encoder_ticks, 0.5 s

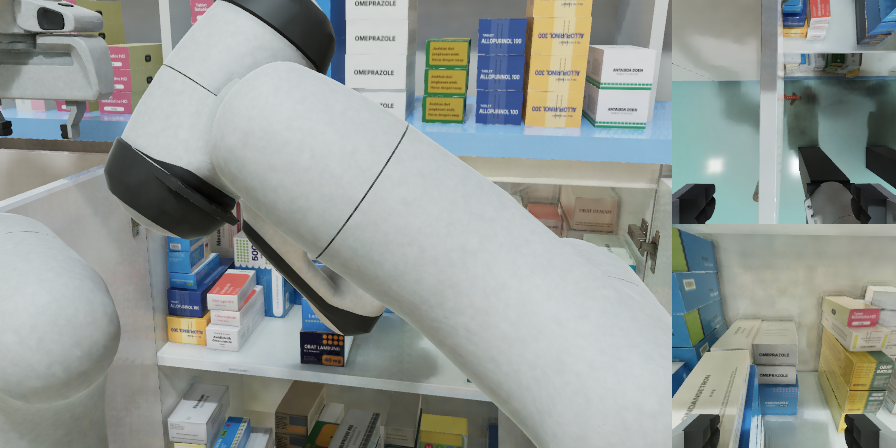R joints 95 56 -70 -136 6 208 101, 581 36 242, 91 -2 -41, -2 -100 0, 70. L joints -42 -73 41 -140 41 76 29, 266 386 436, -1 0 -100, 0 -100 0, 78. Camera -450 -141 563, 93 20 -29, 21 -98 0
3124,2687,1254,502,2115,4411,3195,70,1574,1212,2518,452,2511,2910,2380,78

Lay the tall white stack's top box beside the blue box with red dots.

3088,2765,1234,477,2185,4439,3225,78,1574,1212,2518,452,2511,2910,2380,78
